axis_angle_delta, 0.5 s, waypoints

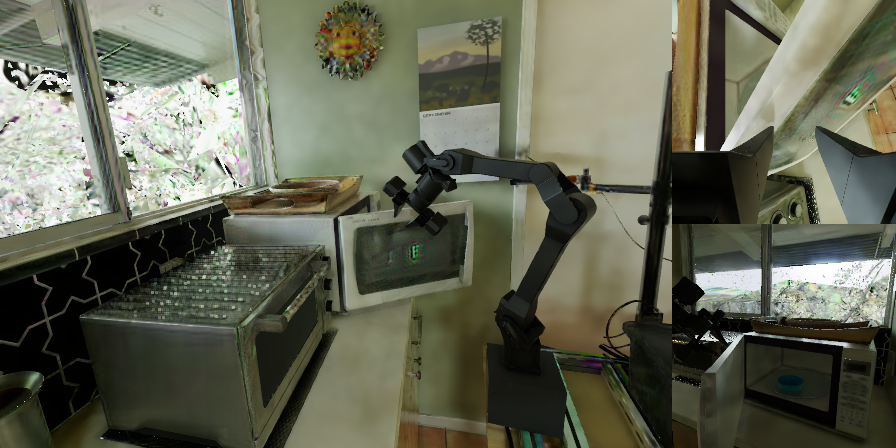R 292 -176 283, 58 -47 -67, -74 5 -67, 37. Camera 103 754 499, 38 -90 -22, -92 -37 -7

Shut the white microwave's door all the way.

position: 2.2 -2.4 0.0; rotation: -0.30 -0.02 0.95 0.5; gripper: 3.9
